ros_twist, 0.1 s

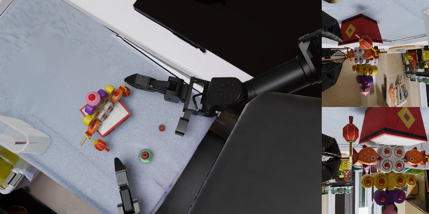R 406 -145 123, 95 33 -3, 3 1 100, 3. L 295 66 114, 74 -67 -1, -7 -9 99, 42. Camera 176 27 926, 12 -19 -97, -84 -55 0

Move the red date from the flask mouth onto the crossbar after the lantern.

right_twist: {linear: {x: 0.000, y: 0.000, z: 0.000}, angular: {x: 0.00, y: 0.00, z: 0.00}}
right_gripper: {position: 0.000}
left_twist: {linear: {x: -0.069, y: -0.023, z: 0.001}, angular: {x: 0.98, y: -0.75, z: -0.30}}
left_gripper: {position: 0.042}
